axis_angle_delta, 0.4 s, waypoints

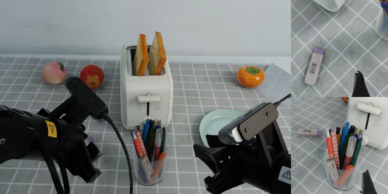R 267 -90 184, 70 52 -49, 60 -80 0, 27. L 285 120 157, 49 -28 -82, -71 -68 -18, 39. Camera 16 29 525, 74 -3 -67, -1 -100 3

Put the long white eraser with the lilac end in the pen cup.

right position: -0.9 -3.9 0.8; rotation: -0.57 0.60 -0.56 5.9; gripper: 2.8
left position: 4.1 2.5 -3.5; rotation: 0.72 0.67 -0.19 18.9; gripper: 3.9
